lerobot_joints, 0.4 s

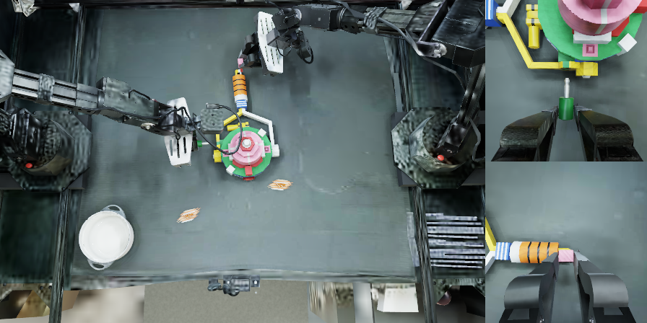R joints -35 21 14 40 34 110, 216 -5 74, -6 55 -83, 99 12 1, 15. L joints 1 2 39 0 30 -5, 11 114 52, 1 -32 -95, -99 -10 3, 15. Camera -264 -1 990, 24 0 -97, -1 -100 0
{"right_j1.pos": -34.8, "right_j2.pos": 20.8, "right_j3.pos": 13.6, "right_j4.pos": 39.6, "right_j5.pos": 34.3, "right_j6.pos": 110.2, "right_grip.pos": 23, "left_j1.pos": 1.1, "left_j2.pos": 2.5, "left_j3.pos": 39.2, "left_j4.pos": 0.3, "left_j5.pos": 29.6, "left_j6.pos": -5.3, "left_grip.pos": 22}

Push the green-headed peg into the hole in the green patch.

{"right_j1.pos": -33.7, "right_j2.pos": 21.5, "right_j3.pos": 14.2, "right_j4.pos": 41.4, "right_j5.pos": 32.0, "right_j6.pos": 109.4, "right_grip.pos": 0, "left_j1.pos": 1.3, "left_j2.pos": 3.8, "left_j3.pos": 39.2, "left_j4.pos": -0.1, "left_j5.pos": 29.6, "left_j6.pos": -5.2, "left_grip.pos": 0}
